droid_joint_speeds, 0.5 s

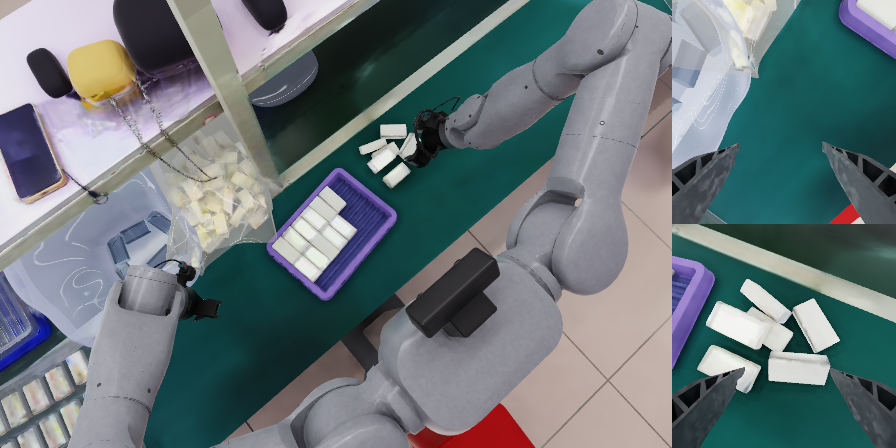R joints 33 -40 -99 -111 105 -11 -5, 343 -324 63, 42 18 -89, 41 -91 1, 82. L joints -33 -29 64 -103 -66 49 -26, 348 333 132, 0 0 -100, -77 -63 0, 81. Camera 120 124 1089, 18 -15 -97, -64 -77 0

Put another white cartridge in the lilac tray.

[-0.06, 0.02, 0.02, 0.04, 0.02, -0.04, -0.01, 0.00, 0.00, 0.00, 0.00, 0.00, 0.00, 0.00, 0.00, 0.00]
